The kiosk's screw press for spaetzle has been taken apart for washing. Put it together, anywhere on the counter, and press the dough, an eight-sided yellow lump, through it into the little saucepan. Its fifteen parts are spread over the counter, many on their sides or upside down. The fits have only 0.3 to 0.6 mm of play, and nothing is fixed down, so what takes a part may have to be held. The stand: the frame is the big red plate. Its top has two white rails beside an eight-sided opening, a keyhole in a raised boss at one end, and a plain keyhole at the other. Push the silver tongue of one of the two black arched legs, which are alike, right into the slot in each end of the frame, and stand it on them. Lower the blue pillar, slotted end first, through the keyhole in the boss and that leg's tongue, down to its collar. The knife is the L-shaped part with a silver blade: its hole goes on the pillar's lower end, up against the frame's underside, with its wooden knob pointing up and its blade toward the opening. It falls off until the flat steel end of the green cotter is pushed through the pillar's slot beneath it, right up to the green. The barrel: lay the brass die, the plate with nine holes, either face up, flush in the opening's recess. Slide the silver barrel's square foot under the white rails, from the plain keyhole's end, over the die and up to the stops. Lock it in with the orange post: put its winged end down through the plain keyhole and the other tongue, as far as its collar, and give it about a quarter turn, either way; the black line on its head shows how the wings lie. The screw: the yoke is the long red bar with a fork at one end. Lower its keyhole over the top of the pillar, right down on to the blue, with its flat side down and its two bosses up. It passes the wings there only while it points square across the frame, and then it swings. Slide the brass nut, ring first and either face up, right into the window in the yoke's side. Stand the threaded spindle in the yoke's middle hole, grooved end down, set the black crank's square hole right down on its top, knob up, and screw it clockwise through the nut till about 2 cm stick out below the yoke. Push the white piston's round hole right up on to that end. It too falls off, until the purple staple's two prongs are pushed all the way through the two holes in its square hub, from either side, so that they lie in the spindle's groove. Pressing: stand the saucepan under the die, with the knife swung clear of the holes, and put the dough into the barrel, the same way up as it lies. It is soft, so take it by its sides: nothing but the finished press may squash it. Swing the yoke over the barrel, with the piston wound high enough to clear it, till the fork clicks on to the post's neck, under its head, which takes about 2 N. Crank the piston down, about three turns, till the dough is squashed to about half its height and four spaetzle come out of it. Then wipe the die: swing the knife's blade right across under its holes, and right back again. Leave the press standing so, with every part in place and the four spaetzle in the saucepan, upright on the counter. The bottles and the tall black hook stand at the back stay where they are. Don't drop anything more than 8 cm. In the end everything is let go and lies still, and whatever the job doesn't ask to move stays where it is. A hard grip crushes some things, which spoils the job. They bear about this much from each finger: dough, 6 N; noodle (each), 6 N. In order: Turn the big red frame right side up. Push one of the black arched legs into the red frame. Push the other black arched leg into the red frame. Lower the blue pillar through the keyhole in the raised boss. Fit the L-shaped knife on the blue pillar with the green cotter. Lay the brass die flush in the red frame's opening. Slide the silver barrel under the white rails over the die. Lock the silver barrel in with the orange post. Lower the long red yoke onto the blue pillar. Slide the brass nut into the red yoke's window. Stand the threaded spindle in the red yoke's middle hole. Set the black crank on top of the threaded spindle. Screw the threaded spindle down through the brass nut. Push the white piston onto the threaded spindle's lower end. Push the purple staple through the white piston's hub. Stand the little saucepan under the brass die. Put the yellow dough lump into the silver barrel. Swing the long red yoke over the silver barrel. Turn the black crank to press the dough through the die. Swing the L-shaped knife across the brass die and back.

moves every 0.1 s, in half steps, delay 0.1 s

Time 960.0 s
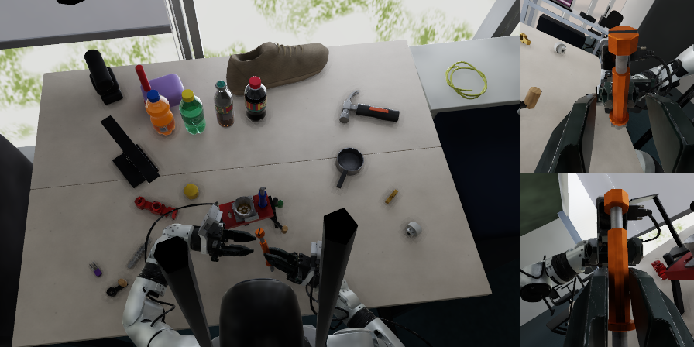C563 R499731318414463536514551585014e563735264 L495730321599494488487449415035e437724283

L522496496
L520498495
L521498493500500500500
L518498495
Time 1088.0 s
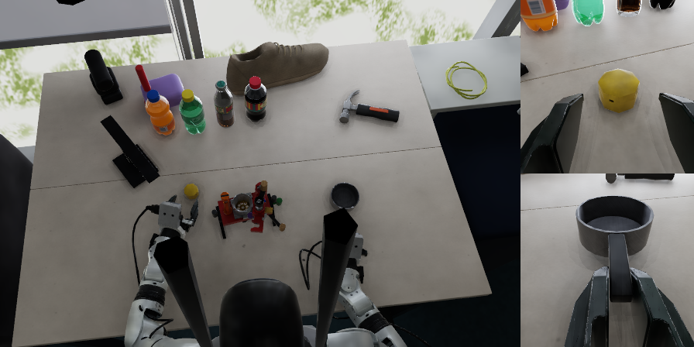C563 R550755339503522598600501497013e568730256 L449755361522527594597498477054e437729274

R436486389502434498490
R430490393498430498490
R423494406498434500490
R420498416496440500490
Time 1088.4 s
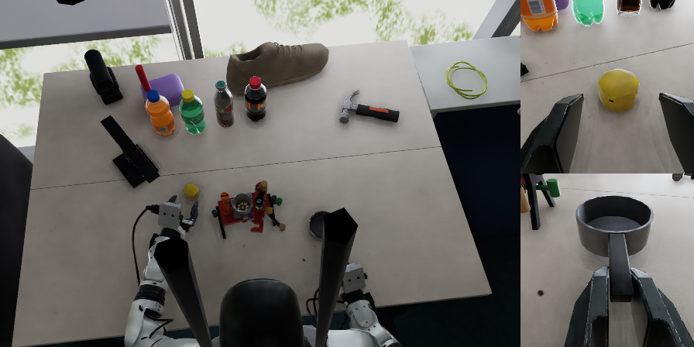C563 R538754321464523591593500537013e574720246 L449755361522527594597498477054e437729274

R417502432496452500490
R418506442494460498490
R415512458494468498490
R412516471494472498490
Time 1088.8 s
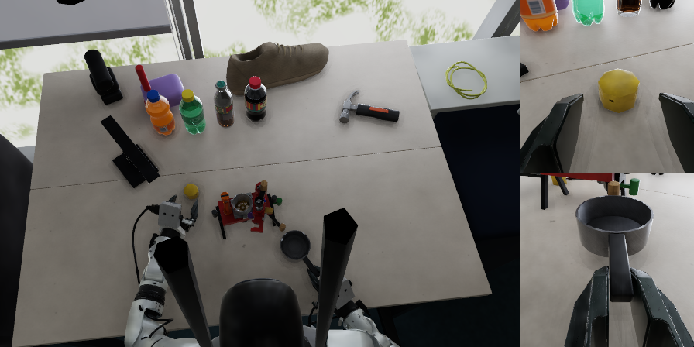C563 R523753312442523578581500559013e574719246 L449755361522527594597498477054e437729274

R412520492494480498490
R416524502492486497490
R429528515492492497490
R442530522492494497490
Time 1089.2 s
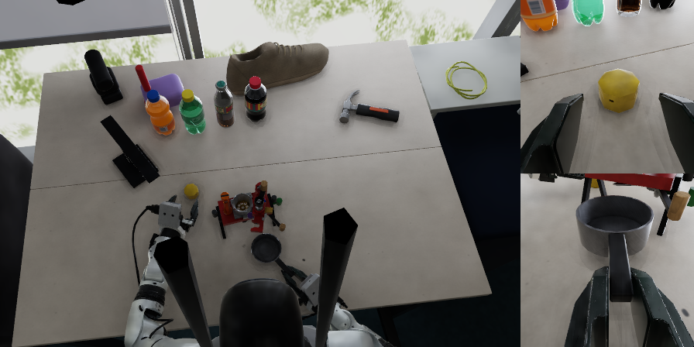C563 R507754315434523572574501568013e570726251 L449755361522527594597498477054e437729274

R464528521494498498490
R481528517492500495490
R494520504494500498490
R498514496
